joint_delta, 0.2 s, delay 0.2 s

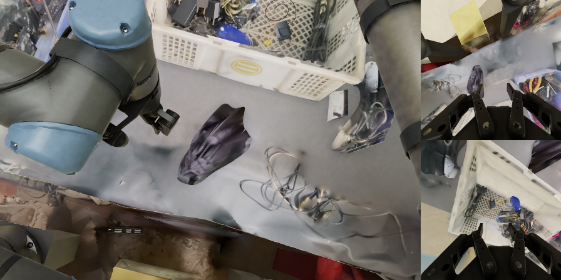R joints -72 -114 -75 -68 95 169, 715 -206 271, 19 15 -97, -48 87 4, 64. L joints -101 -74 -118 -79 84 -171, 325 104 239, -3 -9 -100, 34 93 -10, 59. Camera 150 40 849, 26 -10 -96, 22 -96 16

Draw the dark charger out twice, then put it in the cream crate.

R500501501499500499501 L500500500500500500501
